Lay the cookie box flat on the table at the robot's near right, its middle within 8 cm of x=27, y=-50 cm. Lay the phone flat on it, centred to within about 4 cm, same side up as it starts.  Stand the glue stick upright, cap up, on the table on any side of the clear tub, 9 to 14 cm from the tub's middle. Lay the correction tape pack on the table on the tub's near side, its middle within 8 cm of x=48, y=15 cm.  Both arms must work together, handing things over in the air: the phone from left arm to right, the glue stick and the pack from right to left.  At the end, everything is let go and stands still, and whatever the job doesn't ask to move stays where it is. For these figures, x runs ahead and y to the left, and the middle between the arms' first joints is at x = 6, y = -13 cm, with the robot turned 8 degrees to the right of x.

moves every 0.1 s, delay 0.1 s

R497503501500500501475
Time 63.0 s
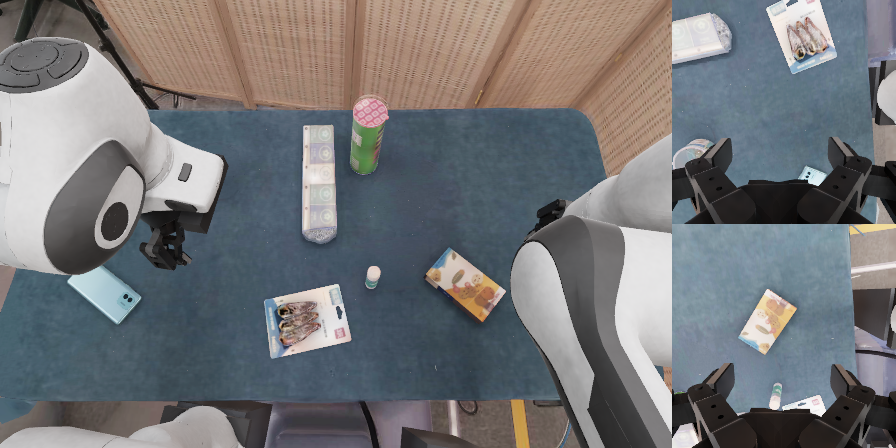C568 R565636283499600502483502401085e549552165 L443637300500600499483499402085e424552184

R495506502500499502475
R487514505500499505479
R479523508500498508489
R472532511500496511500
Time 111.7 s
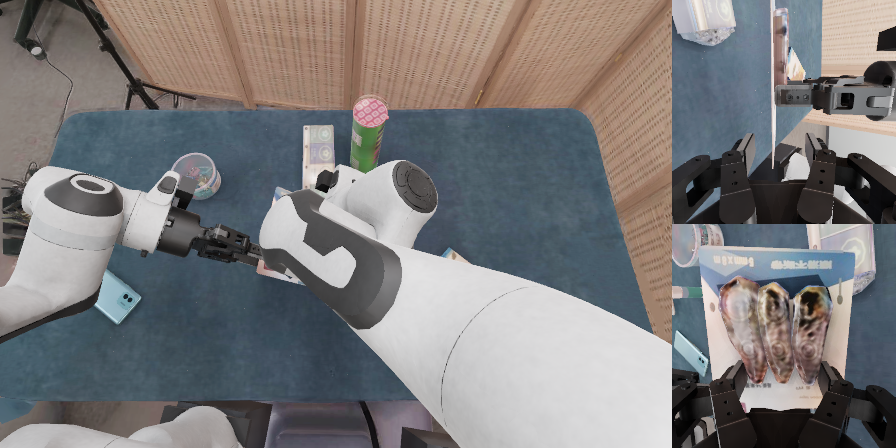C568 R478673306451587508586550486062e543547218 L463663298586549485549413494046e423545227

L502512501
L501511501
L501511501502500501460
L501511501502500501460
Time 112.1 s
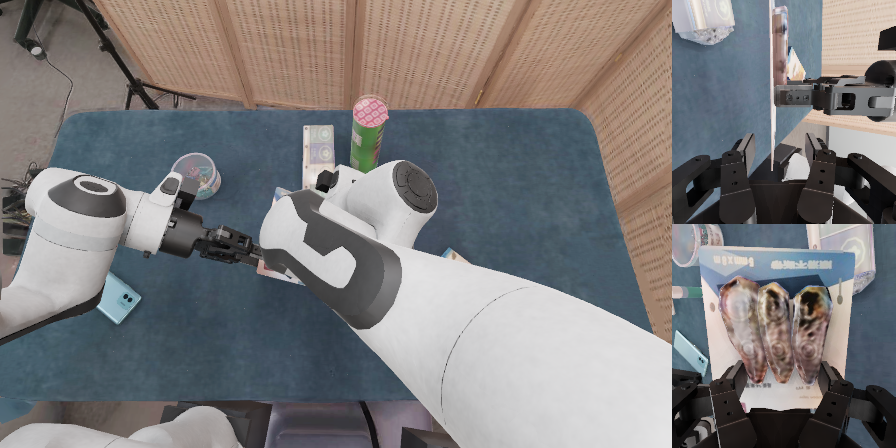C568 R478673306451587508586550486062e543547218 L464664298586549485549413494044e423545227

L501510501501500501460
L500508501500500500468
L500504501500500500478
L499501501500500500487
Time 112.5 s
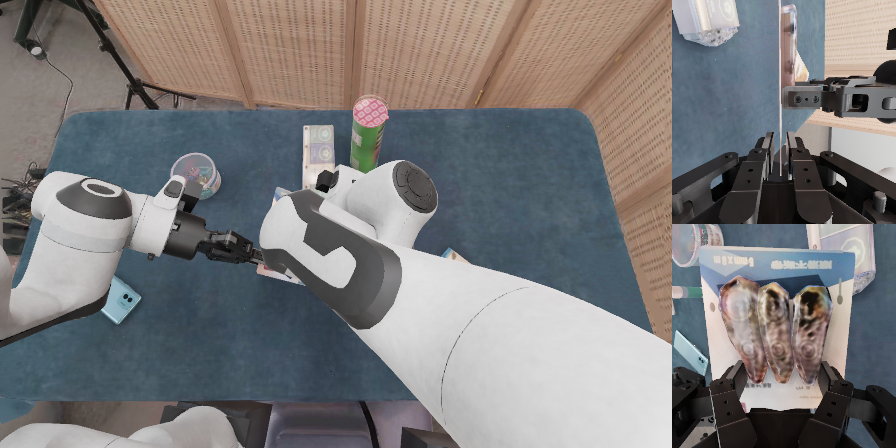C568 R478673306451587508586550486062e543547218 L464666298586550485549413493008e424545228

L499499501
L498499502
L498499502
L498499502
L498499502
L498499502
L498499502
L498499502
L498499502
L498499502
L498499502
L498499502
L498499501
L498499501
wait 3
R500501499500500500523
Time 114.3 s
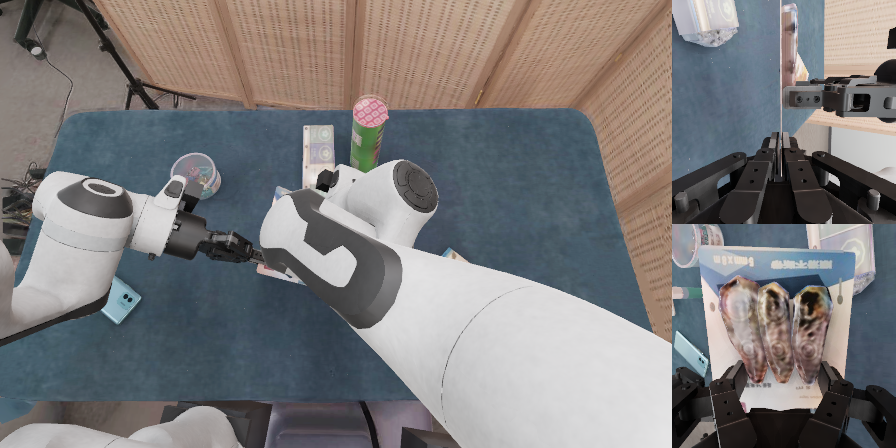C568 R478672306451587508586550486062e543547218 L464666298586549485549413492003e424545229

R500501499500500500523
R500501499500500500523
R500501500500500500516
R502497499500500500506 L503500495
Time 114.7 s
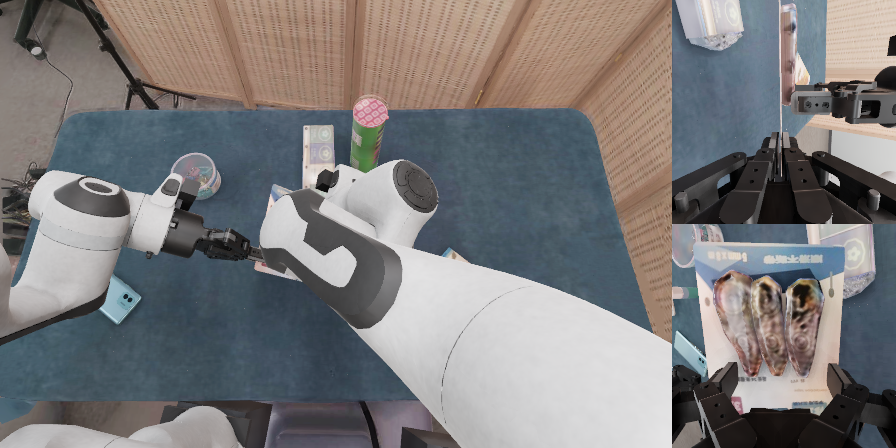C568 R478672306451587508586550486082e543547218 L463666300586550487550413494003e424545229

R504493499 L505501494
R510482498 L505501494
R517472496 L504500494
R528470495496506498461 L499500495
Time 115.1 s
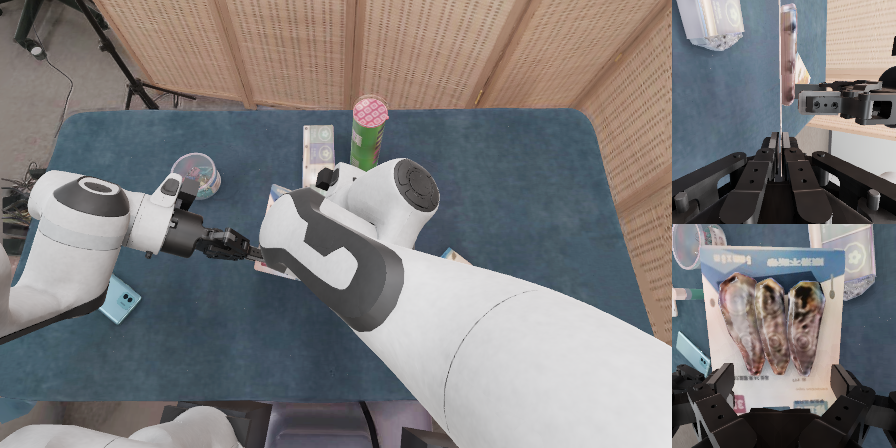C568 R478670307450586509585550487085e543547217 L463666300585550487550414494003e424545229

R538471494492511497461 L494500497
R540484494488517495465 L481502499501500499497
R539496494486521494475 L469503501501498499497
R536507494485524494485 L458509502501494499497
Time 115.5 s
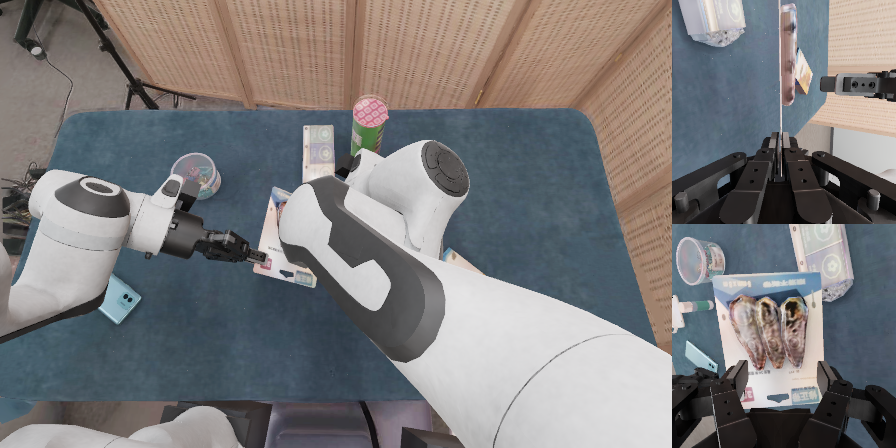C568 R486662308452587510584549475057e545545209 L462667299585551486551414494003e424545230

R534513495484525494494 L452514503501490500497
R533515496484525494500 L452519502501487500497
R533514497484526494500 L453522500501486500497
R533514498485526494500 L454525498502486500497
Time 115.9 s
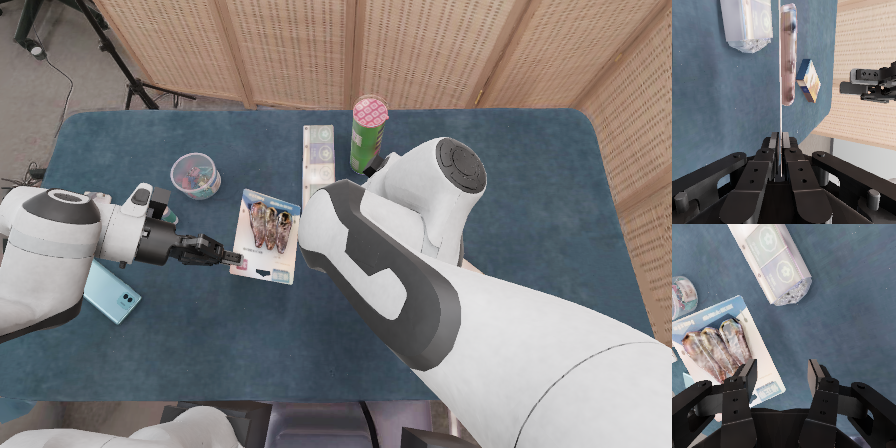C568 R495665308458590509577540450046e546545208 L449671299586551494551414499003e422546232

R532514499485526494500 L455527498502485500497
R532515499486526494500 L455528498502484500497
R531516500486527494500 L456528500502483499497
R531517500486527494500 L459531501502483499497
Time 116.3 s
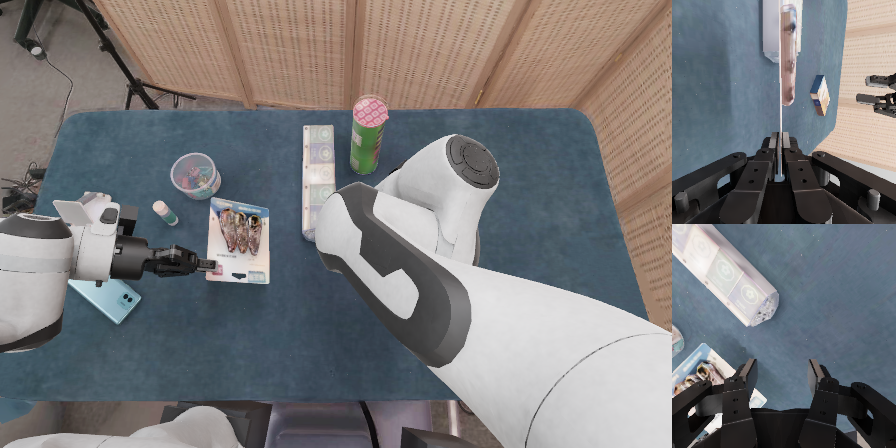C568 R503667309465593508562530428046e546545208 L436678298585552505551414506003e420547237

R531517501487527494500 L461533502502484498497
R531517501487527494500 L471538503502488499497
R531517501488528494500 L480542504502492499497
R531517501489528493500 L489538506502496499497
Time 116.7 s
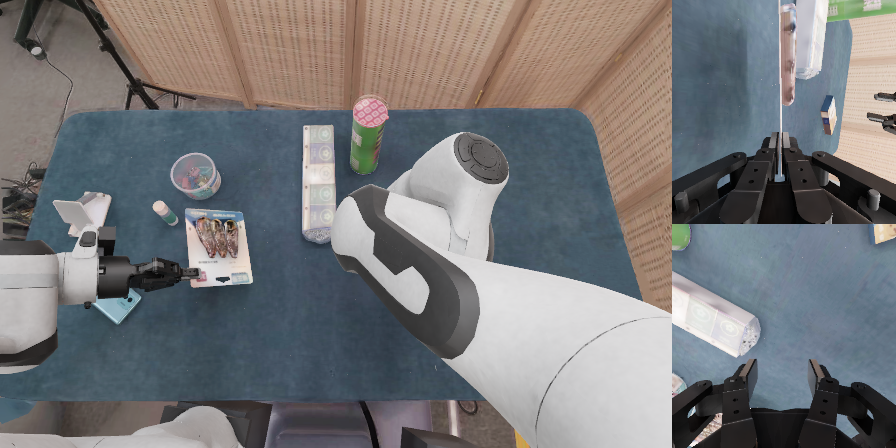C568 R512671309471595507542519411046e547545210 L426687297584551518550414512003e418550246

R531517502489528493500 L494534507
R531517502490528493500 L496525508
R531518503491529493500 L496518508
R531518503491529493500 L496512508502499498497
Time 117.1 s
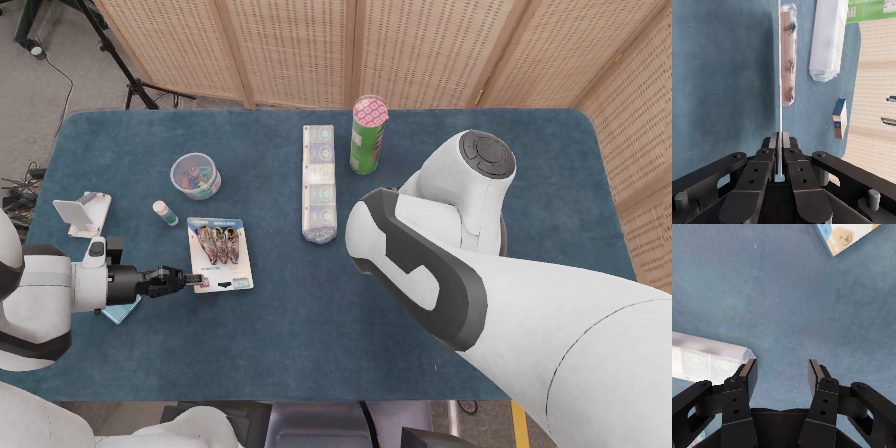C568 R520674310478597505517509402046e548545212 L425696296584552518550414513003e417555258

R531518504492529493500 L496508508503498498497
R531518505493529493500 L496505508503498498497
R531518506494529493500 L496504507502497499497
R530517507495529493500 L496503507502497499497
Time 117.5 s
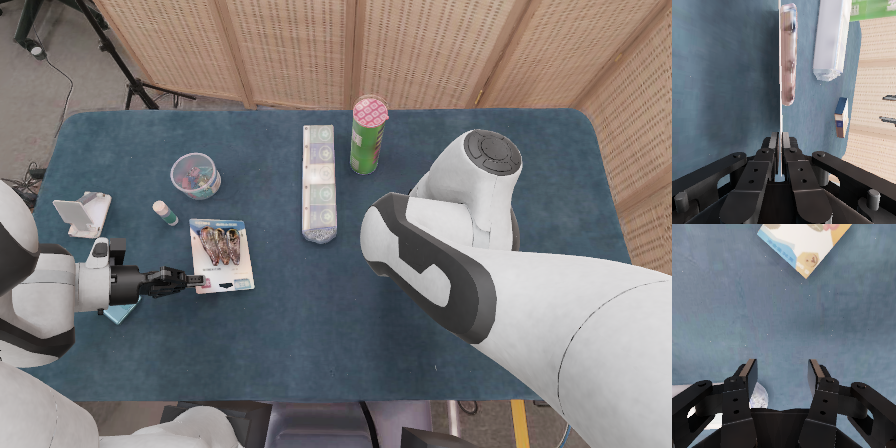C568 R528677310484599502489501401046e549546215 L425698297584551517549414512003e417558262

R530517508496529493500 L496503507502497499497
R530517508496529493500 L496502507502497499497
R530518509497529493500 L496502507502497500497
R530518509497529493500 L497502505
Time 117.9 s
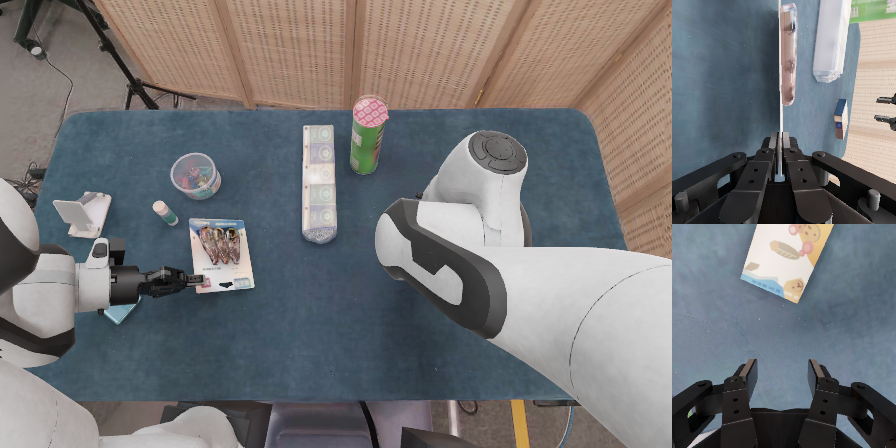C568 R536681310491600501462498407046e551546218 L425699297584550519549414513003e417558262

R529519510498529493500 L498501504
R521515509498521495500 L499501502
R515518509499516496500
R510520508500511497500
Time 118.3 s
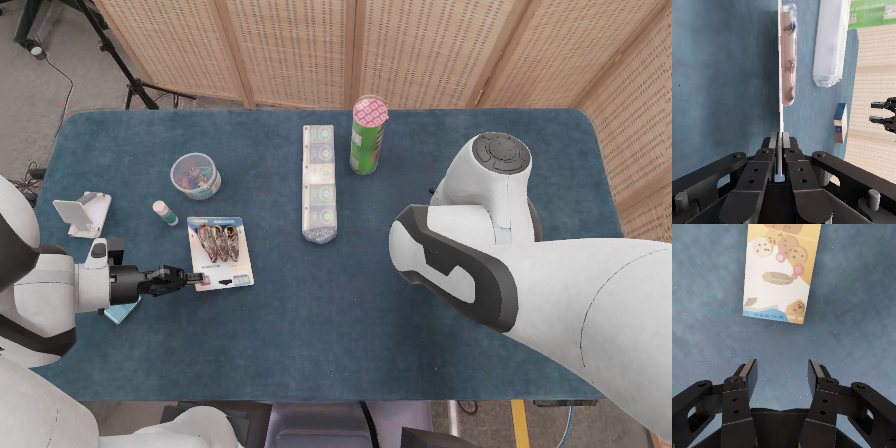C568 R543684311497600500441498419046e552547221 L424699298584550521548413512003e416558263

R509521508500509498500
R508521507500507498500
R508520507500506498500
R507517507500505498500
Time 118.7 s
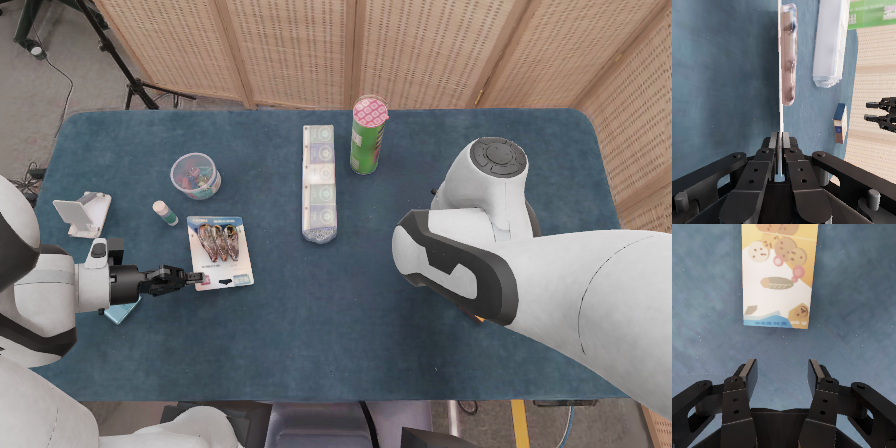C568 R545688311498600500435499424046e553548224 L424699298584550521548413512003e416558263

R505516507500504499500
R504515506500503499500
R503515506
R503513506
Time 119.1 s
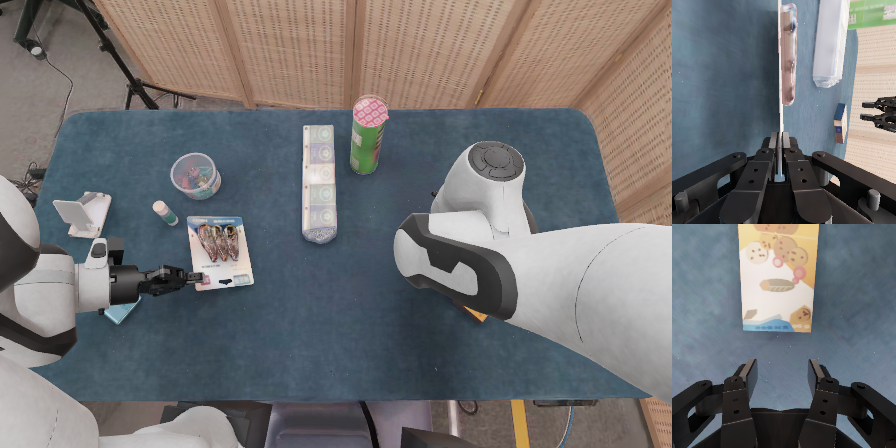C568 R546691312499600499433499425046e554549227 L424699298584550521548413512003e416558263

R503511506
R503508506
R503507506
R503506506
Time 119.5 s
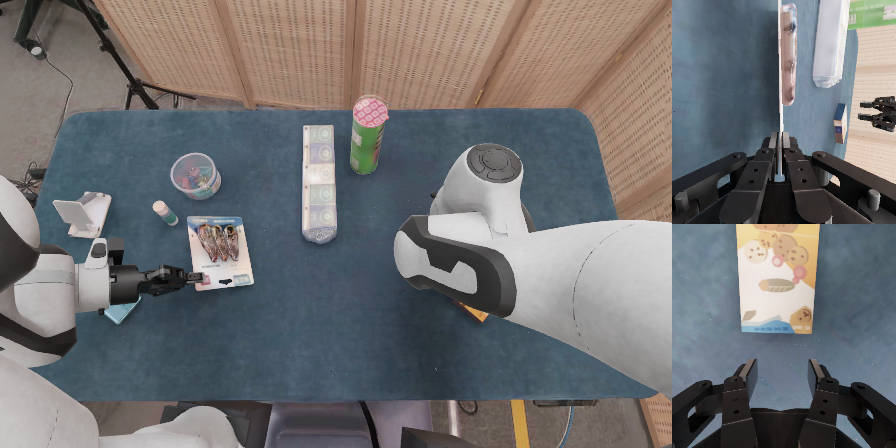C568 R546692312499600499433499426046e555549229 L424699298584550521548413512003e416558263

R502506505
R501505503
R500503502
hold
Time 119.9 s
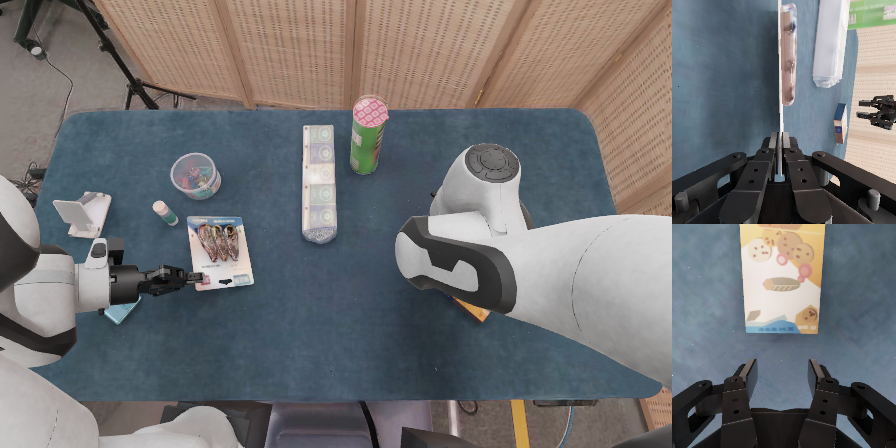C568 R547694313500600499432499427046e555550230 L424699298584550521548413512003e416558263

hold
hold
hold
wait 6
R500503499 L500500500500500500540
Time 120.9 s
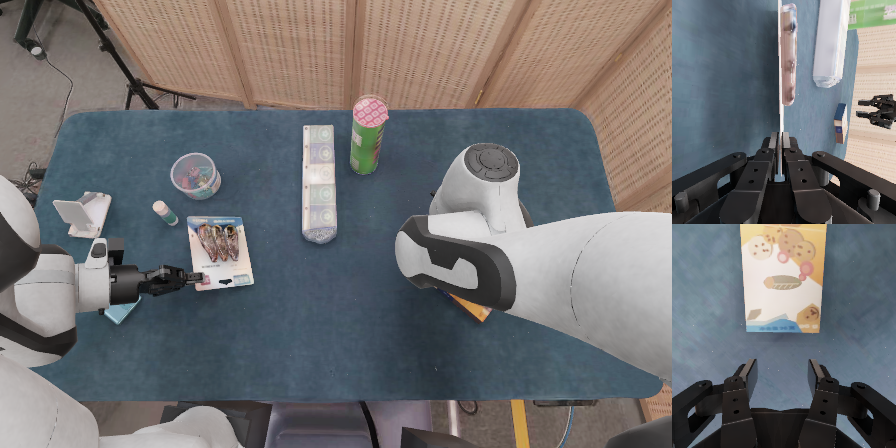C568 R547694313500600499432499427046e556550231 L424699298584550521549413512003e416558263

R500507499 L500500500500500500540
R501520499 L501499500500500499540
R500533499 L504496500500501498540
R500543498 L504496500500501497540
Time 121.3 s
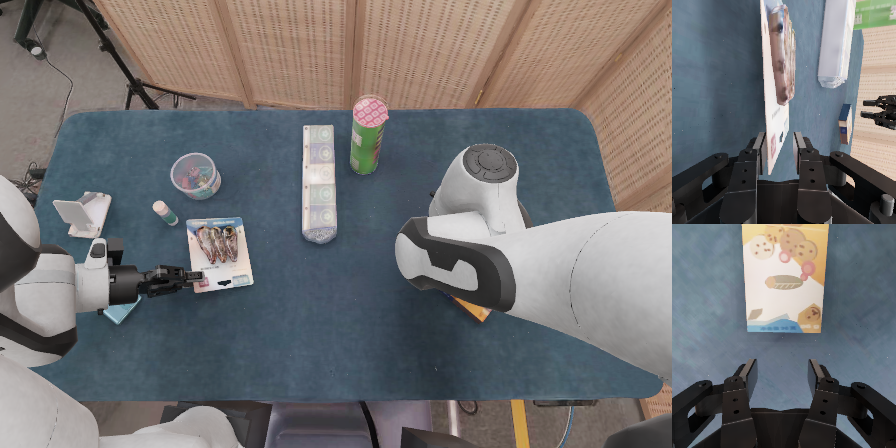C568 R547695314500600500432500426046e556551232 L423700298583552521550415512029e416558263

R499549498 L504496500500500497540
R499543499 L503496500500500497540
R499534501 L502497500500500498533
R502521501 L501498500500500499524
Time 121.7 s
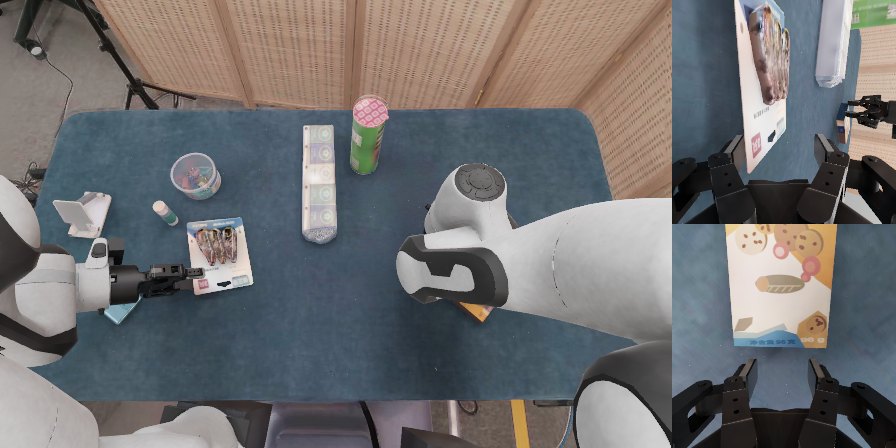C568 R547706312500600500433500426046e557555240 L424700298584551520549414512066e416558263

R505511500 L500499500500500499515
R509505497501502500500 L499499500500500499505
R513503494
R517502489500503500500 L495497499
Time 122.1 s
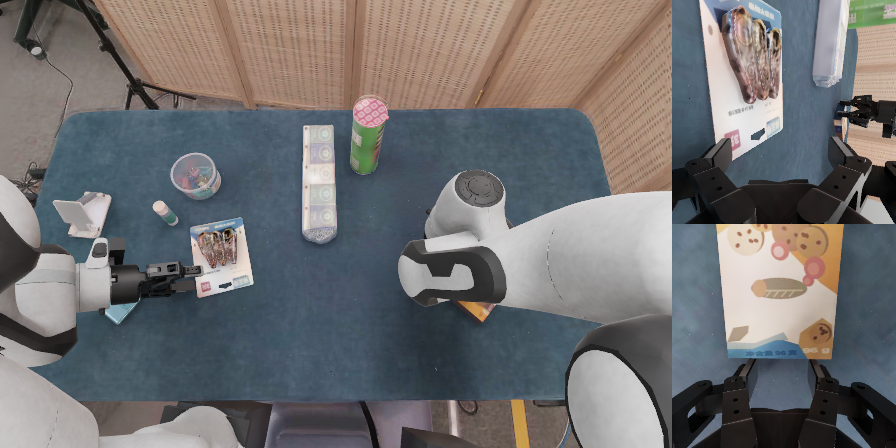C568 R548709312500600500432500427046e558557243 L425699298584550520548413512085e416558263

R520502485500504500500 L491494498
R525500480500506500500 L483486496
R530499476500508500500 L475478493
R535497470500509501500 L467472493503503504500
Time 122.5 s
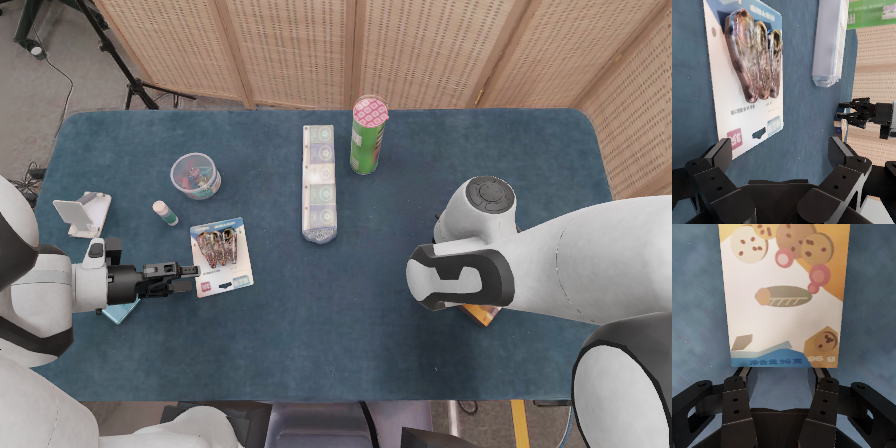C568 R553711309500600500429500430046e559556242 L422698298584550520548413512085e416558262

R537496466500510501500 L463468494507505507500
R538496462500510501500 L467473498512508511500
R538496460500509501500 L473479500516510513500
R536496458499508501500 L478488501518513516500
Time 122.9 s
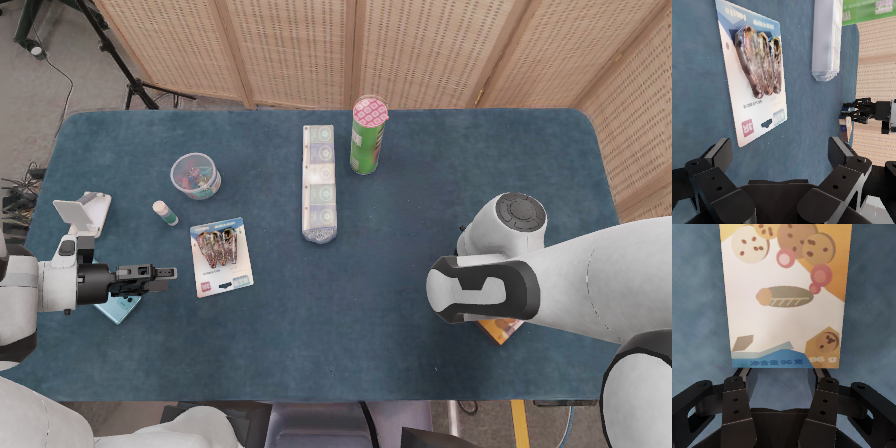C568 R563711301500600499422500437046e562555239 L412692296582553519554416503085e414555257

R535495457498506501500 L481494500519515517500
R532495458497504501500 L481496499519516517500
R529494458496503502500 L481497498519517518500
R523495465496502502500 L482497498518517518500
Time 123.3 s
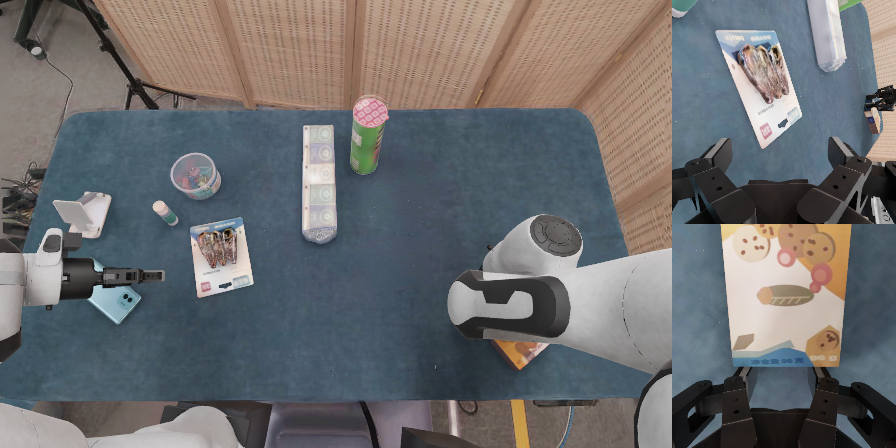C568 R573710291500600497418498443046e564552234 L406691297577562517564426481085e415552251

R517495471496501502500 L482497499518518518500
R510496480496500502500 L483496499517518517500
R505496486497500502500 L484497499517519517500
R502497489497500501500 L484497499516520517500
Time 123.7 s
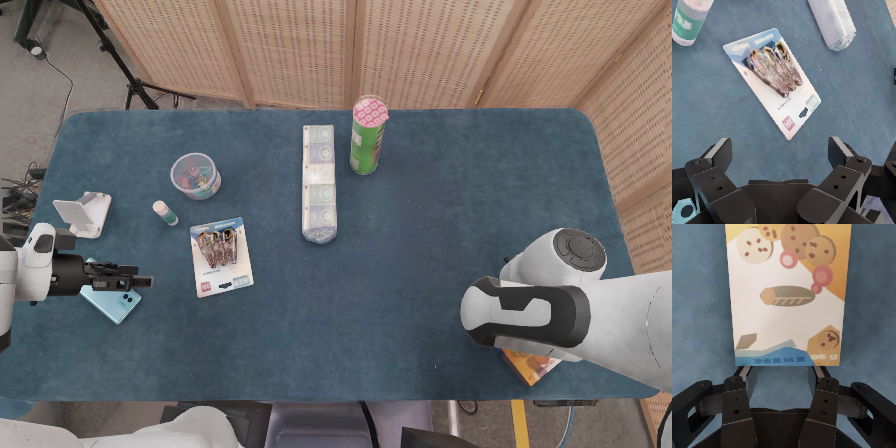C568 R578710285499600495417496445046e565551231 L399691297569570516569441458085e415551247

R501497490497499501500 L484497499516520517500
R499495492 L485497499515521517500
R498492495498499501500 L485497499515521517500
R496483500 L485497500514522517500
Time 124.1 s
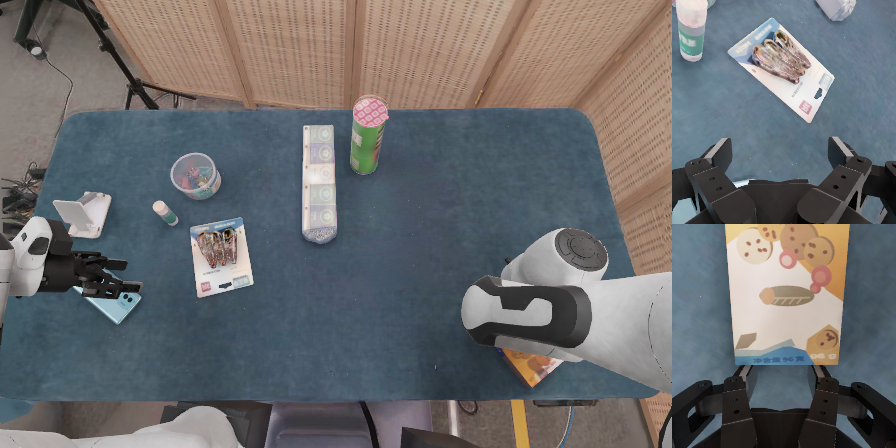C568 R578710284499600494417496444046e565551230 L393691298561578513566459437085e415550244

R493474505501500500500 L485497500514522517500
R493464505 L485497500514522517500
R494456503 L485497500513523516500
R495453499 L485497500512523516500
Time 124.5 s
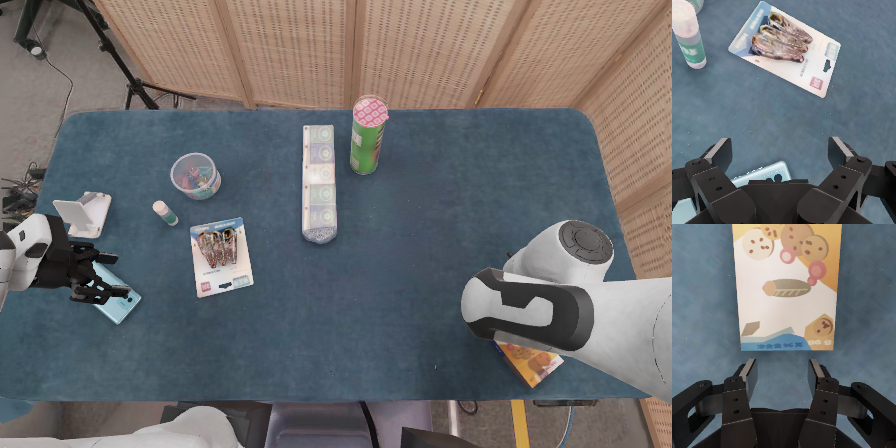C568 R577704286499600495417496445046e562549225 L388692298552585510555476420085e416549242

R496453497 L485496500512524516500
R496462495 L484496501511524516500
R496472494 L485496501511524515500
R495485493 L485496501510524515500
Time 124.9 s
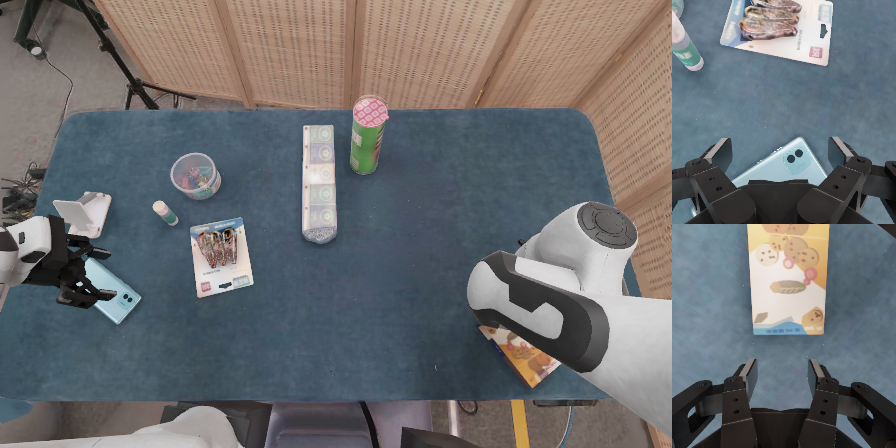C568 R577692287500600496416497445046e556545213 L382692298542590507537490407085e416548240

R495493494 L484496501510525515500
R495499494 L484496501509525515500
R495500495 L484496502509525515500
R495500496 L485496502508526514500
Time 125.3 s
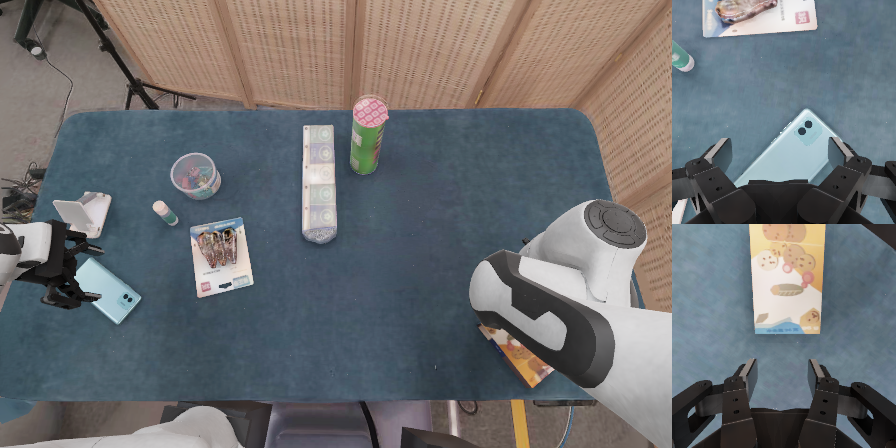C568 R577689286500600496416498445046e554545209 L376692298532595504513500401085e417548239

R495500497 L485496502507526514500
R496500498 L485496503506526514500
R497499498 L485495503506526514500
L485495504506527513500
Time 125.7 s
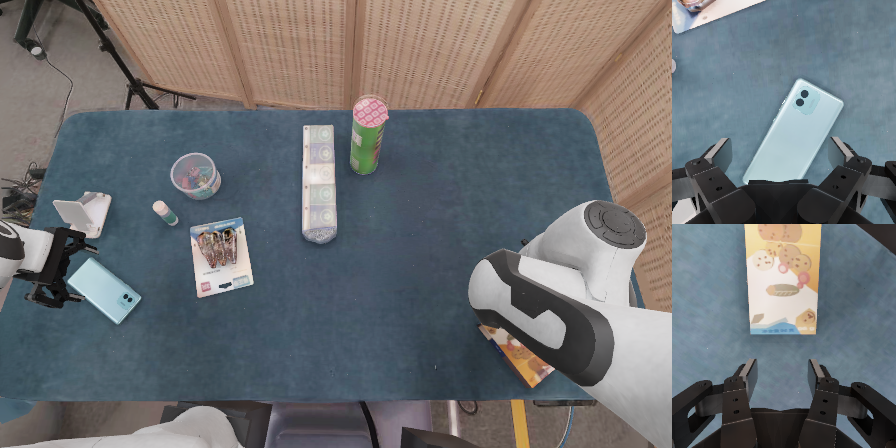C568 R576689286499600495417496445046e554545209 L370692298521598501487504401085e417548239

L485496504505527513500
L484496504504527513500
L484497504503527513500
L488503504503522511500
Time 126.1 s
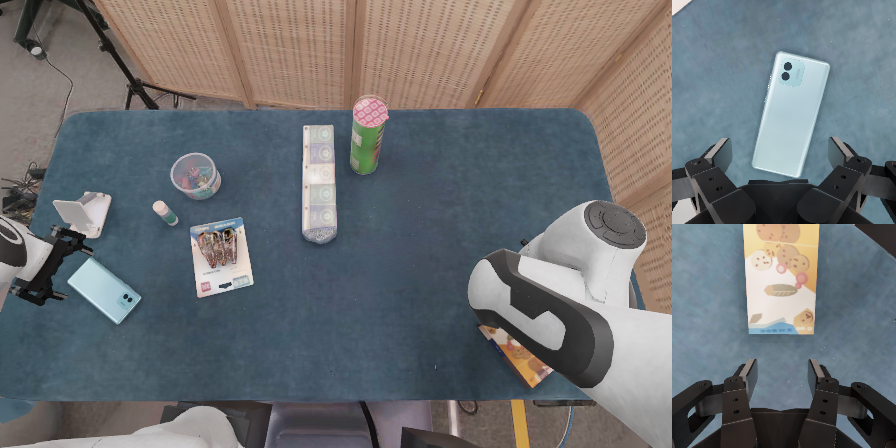C568 R576689285499600495417496444046e554545208 L364692298510600499461503408085e417548239

L492509503503516508500
L495513503503511506500
L496514502502508505500
L496513503502506504500
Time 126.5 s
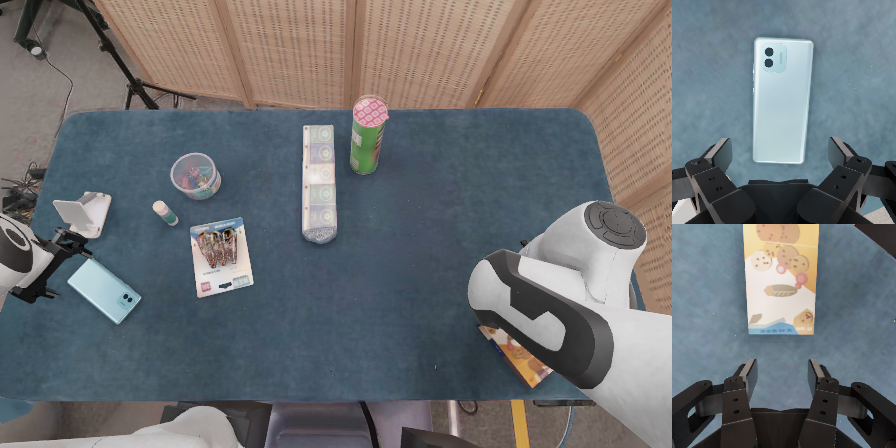C568 R576689285499600495417496444046e554545208 L362693298504600498447500415085e417548241

L497509504503504504500
L498507505503502503500
L498507505503501503500
L499508505503501502500
